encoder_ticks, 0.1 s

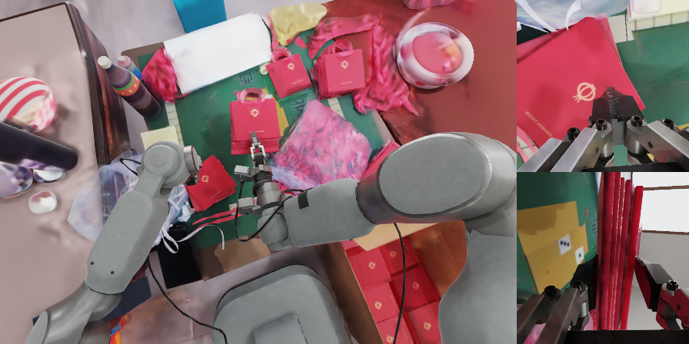R joints 30 72 -120 100 85 -31 72, 601 -154 185, 92 -14 -37, 37 -7 93, 36. L joints 8 -76 31 -69 -137 -36 -83, 583 53 115, 17 -2 -99, 98 -13 17, 0. Camera 365 -84 859, 19 -7 -98, -34 -94 0
2392,2867,688,3191,3011,1696,2868,36,2137,1187,2400,1268,490,1636,1105,0

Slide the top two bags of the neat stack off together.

2393,2866,688,3194,3010,1696,2868,0,2129,1189,2410,1268,482,1633,1112,0
